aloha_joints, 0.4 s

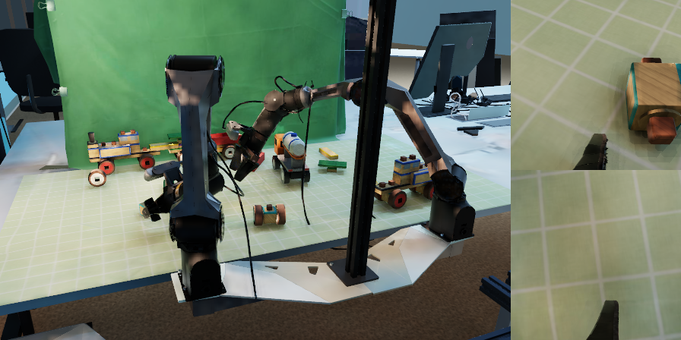R joints 41 128 -107 28 50 -57, 361 114 74, 7 52 -85, 99 -11 1, 72. L joints -21 93 -8 -55 -52 8, 277 343 35, 75 40 -53, 47 -88 1, 71. Camera -689 424 499, 88 -31 -36, -33 -94 0
[-0.373, 1.623, -0.148, -0.957, -0.911, 0.146, 0.72, 0.711, 2.230, -1.862, 0.489, 0.876, -1.003, 0.72]

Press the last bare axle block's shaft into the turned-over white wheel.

[-0.253, 1.727, -0.205, -0.811, -0.959, 0.090, 0.72, 0.716, 2.216, -1.873, 0.493, 0.887, -1.001, 0.72]
